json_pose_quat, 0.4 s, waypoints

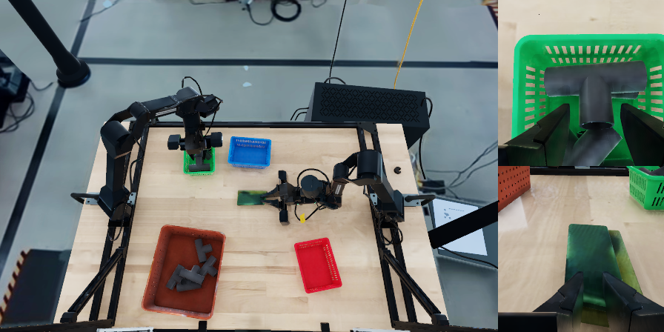R 52 -37 26, 1 96 -28, 100 -1 1, 13. L 199 199 68, -40 -4 -91, -7 100 -1, 35. Camera -297 13 1031, 43 0 -90, 1 -100 0
{"right": {"position": [0.052, -0.037, 0.026], "rotation": [0.419, -0.566, -0.565, -0.430], "gripper": 0.013}, "left": {"position": [0.199, 0.199, 0.068], "rotation": [0.206, 0.034, -0.978, 0.011], "gripper": 0.035}}

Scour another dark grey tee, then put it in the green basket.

{"right": {"position": [0.052, -0.039, 0.022], "rotation": [0.409, -0.577, -0.571, -0.418], "gripper": 0.012}, "left": {"position": [0.204, 0.203, 0.105], "rotation": [0.192, 0.083, -0.978, 0.022], "gripper": 0.036}}
